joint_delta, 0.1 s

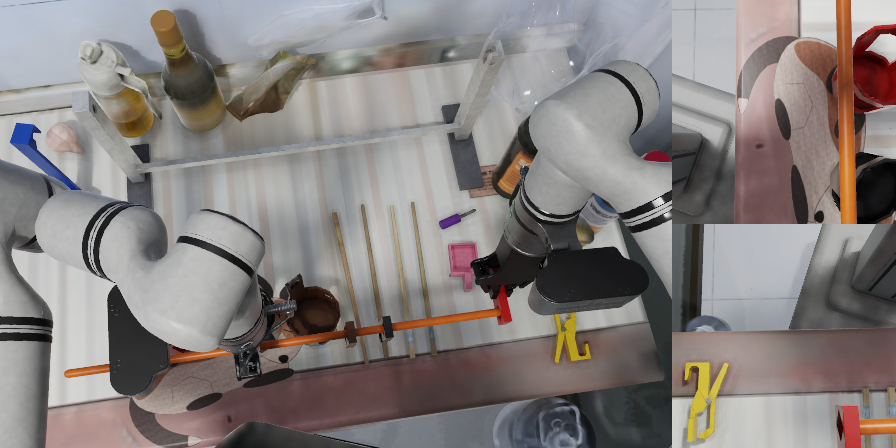R joints 89 75 -128 -55 -81 -111 27, 330 -158 174, -20 -6 -98, -34 94 2, 10. L joints -81 -76 110 112 74 113 -31, 198 123 177, -5 4 -100, 94 35 -3, 10. Camera 137 6 892, 31 7 -95, 21 -98 0

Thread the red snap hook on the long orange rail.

R525526505488510505547490 L500500500500500500500490
